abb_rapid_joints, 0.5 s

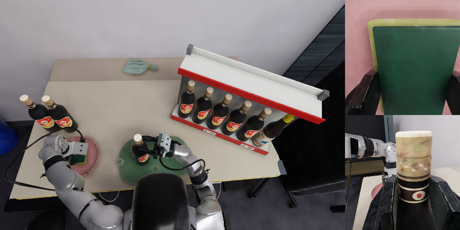R joints -36 -15 15 -23 36 34 36, 263 74 211, 21 96 17, 98 -21 -1, 28. L joints -65 62 -52 78 9 -39 -77, 275 361 20, 0 -7 -100, -100 -3 0, 57. Camera 12 15 855, 49 -10 -87, -5 -100 8
T_ROB_R: MoveAbsJ [-36.4,-14.9,15.2,-23.0,35.6,33.8,36.0], vmax, fine, tool0;
T_ROB_R: g_MoveTo 28.5;
T_ROB_L: MoveAbsJ [-65.5,62.4,-52.5,77.6,8.6,-38.9,-77.4], vmax, fine, tool0;
T_ROB_L: g_MoveTo 56.5;

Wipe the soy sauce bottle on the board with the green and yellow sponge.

T_ROB_R: g_MoveTo 0.0;
T_ROB_L: MoveAbsJ [-66.7,62.2,-52.6,78.5,8.8,-39.6,-78.5], vmax, fine, tool0;
T_ROB_L: g_MoveTo 81.8;
